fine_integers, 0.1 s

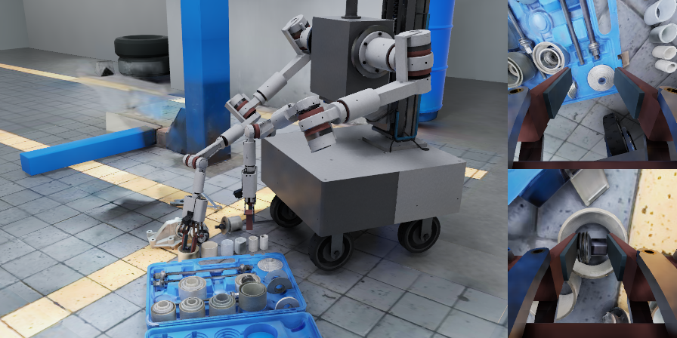R 594 -50 53, 25 20 -95, 64 -77 0, 33. L 420 147 217, -1 1 -100, -42 -91 -1, 50. Camera 935 1620 980, -32 -88 -34, -94 34 0
59353,-5040,5317,-28176,-10222,-4635,3257,42006,14708,21736,-30550,6790,127,5043

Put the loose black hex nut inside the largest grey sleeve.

59436,-4952,3888,-28169,-10221,-4606,2153,42017,14708,21738,-30551,6783,121,5084
